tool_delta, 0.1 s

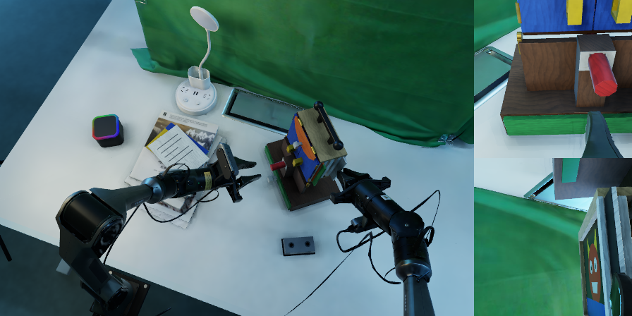R 259 821 333, -30 57 76, -95 -9 -31, 12. L 43 888 372, 88 36 30, 31 4 -95, 30. Camera 1020, 0 91 42, 100 0 0

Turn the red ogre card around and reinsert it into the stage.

R499498509502499498499 L500500500500500500501
